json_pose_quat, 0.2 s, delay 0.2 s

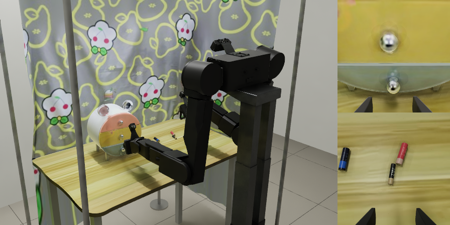R 468 -139 154, 64 -5 -77, -7 -100 0, 34. L 457 242 104, 94 -11 -33, -12 -99 -1, 33. Camera -940 1160 878, 72 -61 -34, -65 -76 0
{"right": {"position": [0.468, -0.139, 0.154], "rotation": [0.013, 0.940, -0.031, 0.340], "gripper": 0.034}, "left": {"position": [0.457, 0.242, 0.104], "rotation": [0.031, 0.813, -0.052, 0.579], "gripper": 0.033}}

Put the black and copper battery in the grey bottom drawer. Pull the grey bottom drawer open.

{"right": {"position": [0.481, -0.083, 0.123], "rotation": [0.006, 0.955, -0.024, 0.295], "gripper": 0.035}, "left": {"position": [0.466, 0.243, 0.065], "rotation": [0.039, 0.822, -0.060, 0.564], "gripper": 0.034}}
